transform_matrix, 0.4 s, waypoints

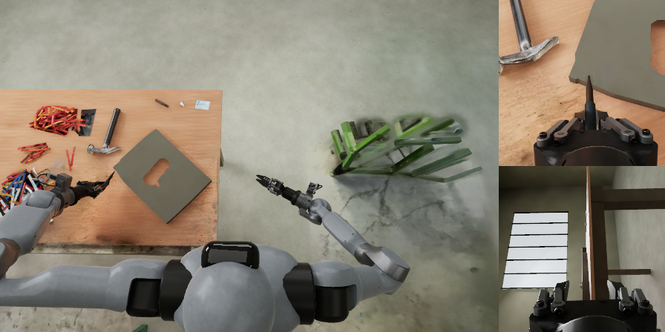R 434 -54 10, 48 88 0, 0 0 -100, 55. L 391 591 54, 51 -21 -83, -39 -92 -1, 16. Camera 28 -38 1190, 37 2 -93, 1 -100 -2
right matrix: 0.880 -0.004 0.475 0.434 -0.475 0.004 0.880 -0.054 -0.005 -1.000 0.002 0.010; gripper: 0.055
left matrix: 0.763 -0.392 0.514 0.391 -0.330 -0.920 -0.213 0.591 0.556 -0.007 -0.831 0.054; gripper: 0.016

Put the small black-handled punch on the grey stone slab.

right matrix: 0.880 -0.004 0.476 0.434 -0.476 0.005 0.880 -0.054 -0.006 -1.000 0.002 0.010; gripper: 0.056
left matrix: 0.758 -0.385 0.527 0.472 -0.317 -0.923 -0.218 0.515 0.570 -0.002 -0.821 0.057; gripper: 0.000
